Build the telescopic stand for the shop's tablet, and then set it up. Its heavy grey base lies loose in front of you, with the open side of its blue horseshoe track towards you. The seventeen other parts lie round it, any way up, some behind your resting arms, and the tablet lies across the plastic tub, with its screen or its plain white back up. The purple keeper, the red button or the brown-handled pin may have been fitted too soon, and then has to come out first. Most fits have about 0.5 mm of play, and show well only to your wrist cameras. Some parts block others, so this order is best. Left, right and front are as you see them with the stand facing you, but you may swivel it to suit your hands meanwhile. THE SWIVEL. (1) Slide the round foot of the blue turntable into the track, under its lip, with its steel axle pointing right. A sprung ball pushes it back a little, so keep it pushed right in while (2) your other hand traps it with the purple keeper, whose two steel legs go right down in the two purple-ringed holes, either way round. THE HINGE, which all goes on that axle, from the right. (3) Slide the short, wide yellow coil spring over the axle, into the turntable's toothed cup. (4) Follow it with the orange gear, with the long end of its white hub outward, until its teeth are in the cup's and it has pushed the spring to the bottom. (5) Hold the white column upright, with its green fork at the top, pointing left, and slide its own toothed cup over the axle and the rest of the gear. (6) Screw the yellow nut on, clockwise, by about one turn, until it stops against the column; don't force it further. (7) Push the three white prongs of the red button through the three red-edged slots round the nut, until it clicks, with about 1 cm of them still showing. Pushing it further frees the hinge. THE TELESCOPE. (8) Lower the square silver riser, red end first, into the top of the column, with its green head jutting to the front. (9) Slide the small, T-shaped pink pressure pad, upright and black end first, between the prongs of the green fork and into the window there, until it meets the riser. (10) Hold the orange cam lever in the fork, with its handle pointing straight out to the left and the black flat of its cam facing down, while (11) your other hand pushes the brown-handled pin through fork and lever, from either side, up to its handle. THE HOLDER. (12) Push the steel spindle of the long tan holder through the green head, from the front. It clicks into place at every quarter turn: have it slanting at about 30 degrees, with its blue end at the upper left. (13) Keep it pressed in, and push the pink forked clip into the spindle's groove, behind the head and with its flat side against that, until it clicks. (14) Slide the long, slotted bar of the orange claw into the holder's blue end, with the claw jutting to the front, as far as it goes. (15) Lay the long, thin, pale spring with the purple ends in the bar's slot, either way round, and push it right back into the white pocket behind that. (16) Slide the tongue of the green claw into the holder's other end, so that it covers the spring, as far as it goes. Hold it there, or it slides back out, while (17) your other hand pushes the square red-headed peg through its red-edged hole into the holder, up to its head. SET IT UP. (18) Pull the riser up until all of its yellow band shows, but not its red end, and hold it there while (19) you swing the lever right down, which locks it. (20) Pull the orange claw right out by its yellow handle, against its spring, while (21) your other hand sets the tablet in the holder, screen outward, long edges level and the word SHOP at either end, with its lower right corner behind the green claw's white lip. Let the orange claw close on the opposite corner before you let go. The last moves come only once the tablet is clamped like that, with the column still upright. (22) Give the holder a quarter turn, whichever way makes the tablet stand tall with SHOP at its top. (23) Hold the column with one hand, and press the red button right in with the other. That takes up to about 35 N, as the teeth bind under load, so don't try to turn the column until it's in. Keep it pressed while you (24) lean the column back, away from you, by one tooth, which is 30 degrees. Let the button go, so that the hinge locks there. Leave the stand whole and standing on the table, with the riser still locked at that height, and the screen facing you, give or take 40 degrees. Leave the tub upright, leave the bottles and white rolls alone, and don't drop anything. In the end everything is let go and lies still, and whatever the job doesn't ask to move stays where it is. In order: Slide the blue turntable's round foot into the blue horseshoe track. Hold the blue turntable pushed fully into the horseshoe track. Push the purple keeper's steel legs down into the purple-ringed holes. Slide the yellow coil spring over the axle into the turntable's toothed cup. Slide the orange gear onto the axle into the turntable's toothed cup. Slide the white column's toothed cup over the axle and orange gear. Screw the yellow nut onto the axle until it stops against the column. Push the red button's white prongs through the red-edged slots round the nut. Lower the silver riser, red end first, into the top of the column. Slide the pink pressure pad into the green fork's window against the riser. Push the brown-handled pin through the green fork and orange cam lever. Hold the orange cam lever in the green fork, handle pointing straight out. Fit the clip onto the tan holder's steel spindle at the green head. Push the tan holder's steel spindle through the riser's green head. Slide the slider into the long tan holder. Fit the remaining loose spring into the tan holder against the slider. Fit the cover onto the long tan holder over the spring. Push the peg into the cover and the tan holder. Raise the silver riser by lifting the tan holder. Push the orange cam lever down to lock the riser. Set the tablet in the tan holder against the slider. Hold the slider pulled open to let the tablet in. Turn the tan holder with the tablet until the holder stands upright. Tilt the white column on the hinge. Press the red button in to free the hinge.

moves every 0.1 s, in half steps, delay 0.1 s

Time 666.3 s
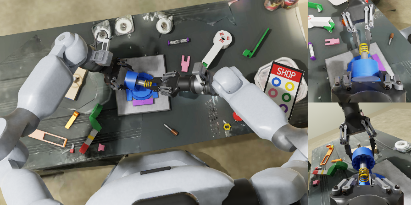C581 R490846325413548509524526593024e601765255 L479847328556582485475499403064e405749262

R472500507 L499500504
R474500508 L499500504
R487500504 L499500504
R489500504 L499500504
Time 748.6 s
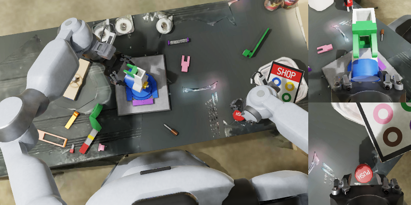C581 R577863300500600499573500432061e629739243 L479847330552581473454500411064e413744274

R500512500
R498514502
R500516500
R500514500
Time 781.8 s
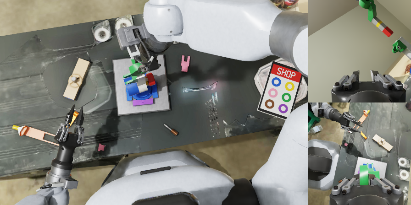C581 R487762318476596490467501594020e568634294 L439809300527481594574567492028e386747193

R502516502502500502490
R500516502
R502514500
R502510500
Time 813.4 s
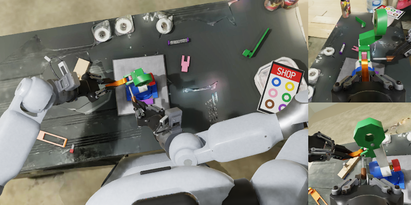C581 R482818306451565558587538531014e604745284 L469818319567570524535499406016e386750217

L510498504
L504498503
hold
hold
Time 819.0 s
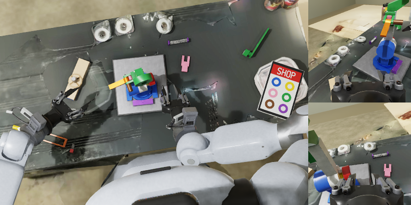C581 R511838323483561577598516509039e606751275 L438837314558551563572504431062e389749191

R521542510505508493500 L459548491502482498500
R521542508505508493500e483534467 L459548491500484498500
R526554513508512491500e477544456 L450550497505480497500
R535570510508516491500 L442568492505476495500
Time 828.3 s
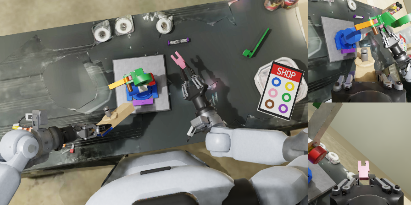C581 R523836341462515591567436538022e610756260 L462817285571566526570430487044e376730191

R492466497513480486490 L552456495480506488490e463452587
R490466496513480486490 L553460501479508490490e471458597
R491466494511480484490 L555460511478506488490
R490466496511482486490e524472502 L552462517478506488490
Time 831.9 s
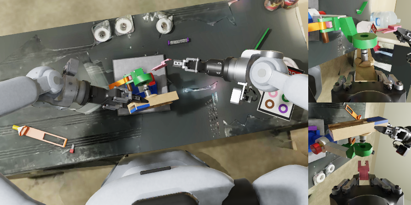C581 R507785329412543522454413484022e635707264 L491793299587549492550415518044e385684268

R496500497
R496500497
R496500497
R496500497
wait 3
L497500506
L496500511
L494500513
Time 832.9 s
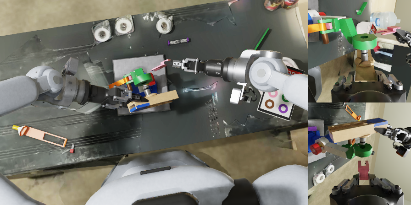C581 R507785328412543522454413483022e635707265 L491793299587549492550415518044e385684269

L496498513502500502490e517482517
L496498510e521478520
L497500506
L495502503
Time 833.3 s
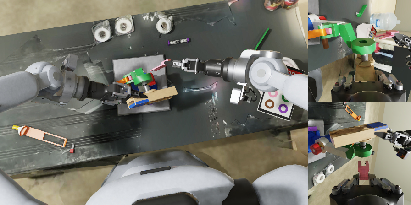C581 R507785328412543522454413483022e635707265 L490793302586550493550415518044e388681271

L497500508
L496500510e517490517
L496500511e523486520
L494502511
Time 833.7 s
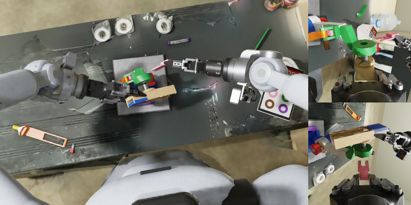C581 R507785328412543522454413483022e635707265 L490793303586550493550415518044e389680273

L494502513
L494500511
L495500507e518490515
Le518492515
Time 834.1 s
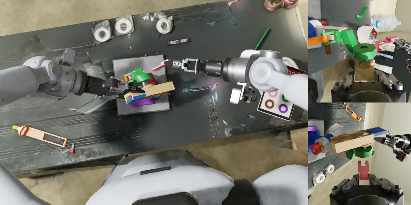C581 R507785328412543522454413483022e635707265 L488793306586550493550415518044e392679275

hold
hold
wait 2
L497500508
L493500515498500500490
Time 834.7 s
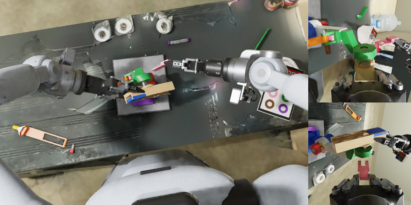C581 R507785328412543522454413483022e635707265 L488793306586550493550416518044e393677276

L496500511
L498500510e520494516
L498500510e523492518
L494500511
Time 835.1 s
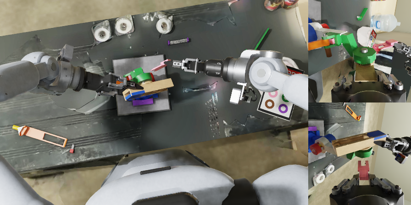C581 R507785328412543522454413483022e635707265 L487792309586550492550415519044e395677278

L494500513
L494500513
L496502511e522494516
L497502508e520492514
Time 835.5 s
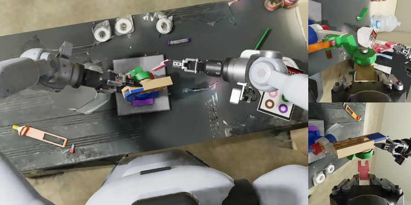C581 R507785328412543522454413483022e635707265 L487792310587549492550415519044e397676279

L495502507
L495502505
L497502506
L497502506
L497502506
L497502506
L497502506
L497502506
L497502504
L497502504
L497502504
L497502504
R493502505498500500490 L497502504
R488504510496500497490 L497502504
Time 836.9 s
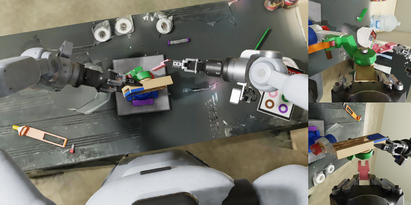C581 R506786328412543521453413484022e635708265 L487792311587549492550415519044e399675281

R486504510 L497500504
R486502508498500500490 L497500504
R491502505 L497500504
R493502503 L497500504
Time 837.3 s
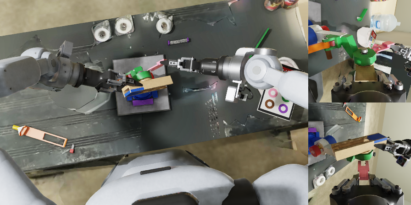C581 R504787329413544520452413485022e633709267 L487792311587549492550415519044e399675281

R492504501
R490504498
R490506496
R489508494
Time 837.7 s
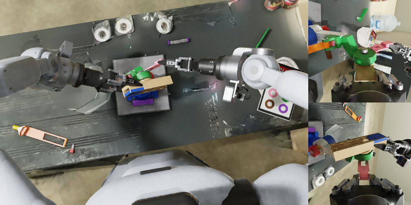C581 R502787329413544520453413485022e633710268 L487792311587549492550415519044e399675281

R491506492
R497504495
hold
hold
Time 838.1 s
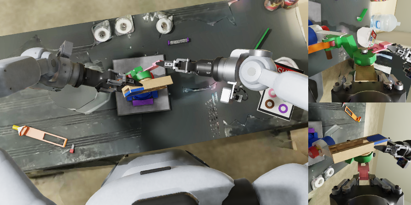C581 R501788328413544520453413485022e632711269 L487792311587549492550415519044e399675281

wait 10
R496504497
R491506494
R491506494
R492504497 Le516494511
R492504497 Le520492514
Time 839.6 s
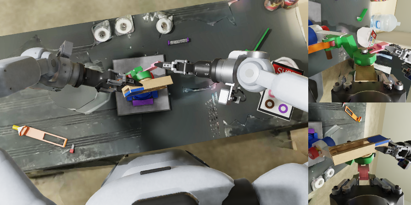C581 R500789328413544520453413485022e632711270 L487792311587549492550415519044e400675281

R493504495 L497502504
R491504494 L497502504
R489506492 L497500504
R487506492 L497500504
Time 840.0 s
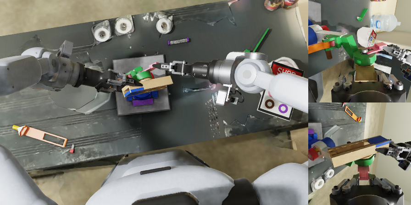C581 R498790327413544521453413485022e631713271 L487792311586549492550416519044e402674283

R487508492 L497502504e516494511
R491506492 L497502504e520494512
R491506492 L498500502
R490506490
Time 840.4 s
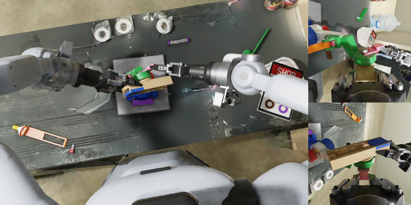C581 R496791326413544521453413485022e630714272 L487792311587549491550416519044e404673283

R491506490
R491508490
R488510488 Le513498508
R490508488 Le515496509
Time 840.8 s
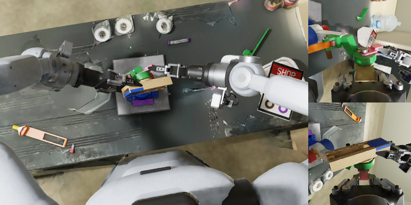C581 R495792326413544521453413485022e630714272 L487792310586549491550416519044e404673284

R495506491
R497502491
R497502491
R497502491
R497502491
R499502492
R499502494
R499502494
R499502494
R499502494
R499502494
R499502494
R499502494
R499502494
R499502496
R499502496 L499500504
R499502496 L499500504
R499502496 L499500504
R499502496 L499500504
R499502496 L499500504
R499502496 L499500504
R499502496 L499500504
R499502496498500500514 L502500498
R499502496498500500510 L505500493
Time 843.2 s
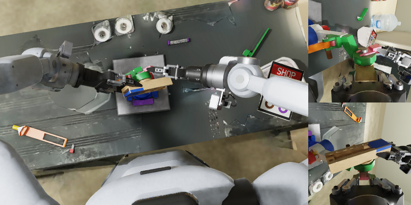C581 R494792325413544521453413485022e630715272 L487792310586550491550416519044e406672284

R524488490498500500508 L503498494500500498514
R549470496 L503498494498502498510
R563458511498506500508 L478486496498502500508
R559450520492508499508 L459472491
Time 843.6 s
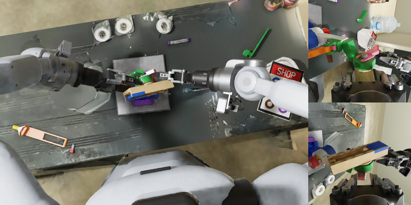C581 R500791320413545518452413488031e632711268 L486792311586550493550415517052e405671284

R538448537480512497506 L444464496
R522452548473516493500 L444464496
R510452550475516494500 L441484492495498503495e500472488
R506456548476516496500 L433504487494498509495e511474498
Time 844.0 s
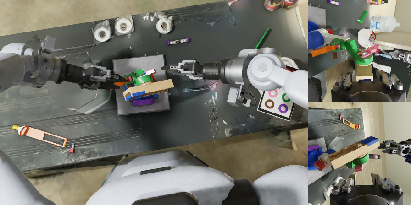C581 R506783323416552515449415508037e635705264 L474786312586550493551416518052e401667279

R505466539484512497500 L448512483494500511500
R503472539487510496500 L452520482494500511500
R504472537483512495500 L451532477494498513500
R501466541482512497500 L441540476493498517500e507498505
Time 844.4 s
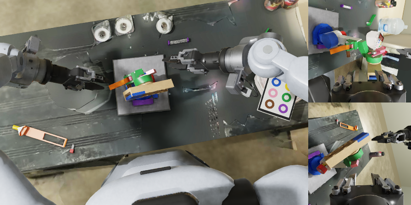C581 R507779327419557511447419526037e634705267 L462789311582557493558421520049e403664279

R504474537490510498500 L463526479494498511500e511498508
R497478528490510498500 L465528480494500511500
R491480517483512495500 L453536476494500513500
R485474516481512495500 L444542474493498515500
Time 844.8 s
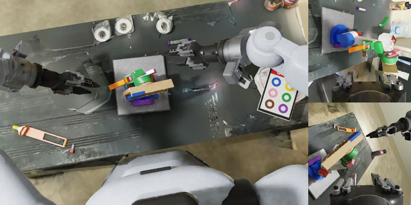C581 R506776329421560508447425539037e633705270 L452795310575565493565427522049e403663279

R491478519490508498500 L463530477494498509500
R492488513490510498500 L465530478492500509500
R491496503482512497500 L455538476492500513500
R485496493480512497500 L444544474491500517500e483516493
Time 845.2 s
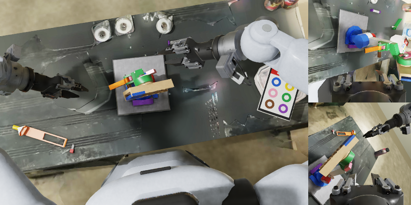C581 R503774328423563505448432551037e631705273 L442802308569572493571434524049e403665280

R490496500489508496500 L465530478494500511500e479512490
R490496498487508496500 L471528481494500509500
R489500496480512497500 L461536477494500511500
R487502494480512497500e490516512 L448544473493500515500
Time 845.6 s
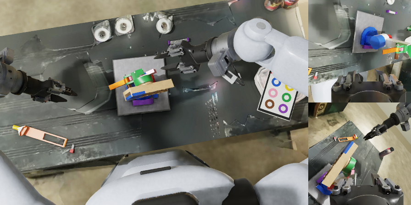C581 R500775325424566500449441562037e630706276 L432809306561579492578443526049e400667279

R494500501488508498500e493514507 L466530476492500509500
R492498501486508498500 L467530478492500509500e481518491
R492502497481512495500 L457538476494500513500e477522490
R487502494481512495500 L451542475494500513500
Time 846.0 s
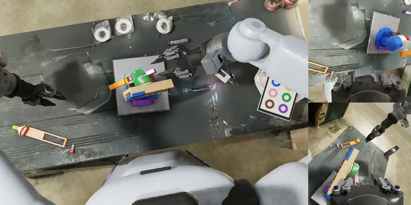C581 R498777320426567494451453573037e628709278 L420818303551585490584453528049e399671279

R494500501488508498500 L473530479494500509500
R492500501486508498500 L467532478492500511500
R492504497481512495500 L460538475492502513500e488526498
R487506492479512494500 L448546471491502515500e483532495
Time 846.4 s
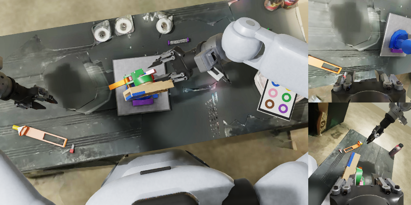C581 R495778317428568489454464581038e626710281 L410825301542590487588462529049e398674279

R494504499486510498500 L471530479495500507500
R494504499486510498500 L471530479494502509500
R492506497481512495500 L459538477492502513500
R487508492479510494500 L452546473491502515500
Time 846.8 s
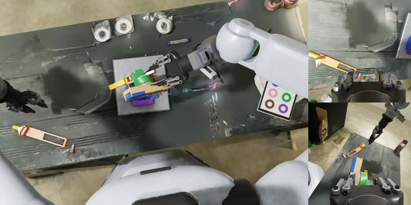C581 R493779314428568486458474587038e624711283 L402831299535592486591470529049e396679279

R492504499487508496500 L468532476492502509500e487526494
R496504501489508496500 L468532476494502509500e483528491
R494504501486508498500 L463540479494502511500
R492506499484508497500 L456546474492504513500
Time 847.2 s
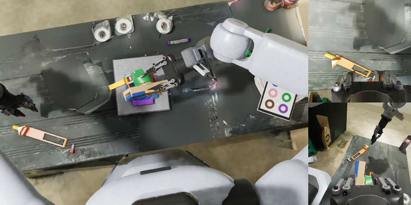C581 R491781311429568480461486591038e622713285 L391839297525595483594481529049e395685279

R497504504490508496500 L471532479494502509500
R495504503492506497500 L470534477494502509500e494530497
R491504503492506499500 L466540476492502511500e494538497
R491504503494506499500 L468540474492502511500
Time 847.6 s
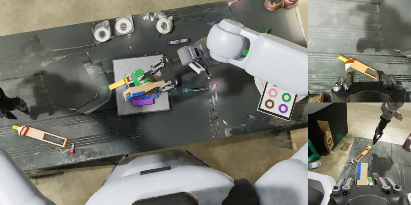C581 R489782309429567477463493593038e620714286 L383845295517597480596489528049e395690280

R495504505496506497500 L477532480495502507500
R499500508 L493520483
R495502505 L499520484496502501500
R493504507498504500500 L501522482495502503500
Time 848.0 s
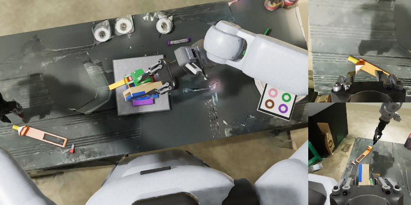C581 R488784308430567477465496594038e619715287 L377850293511597479596495527049e395696280

R491506505 L503524482
R494504509 L507520483
R496504510 L505518485496500501500
R496504510 L507516485
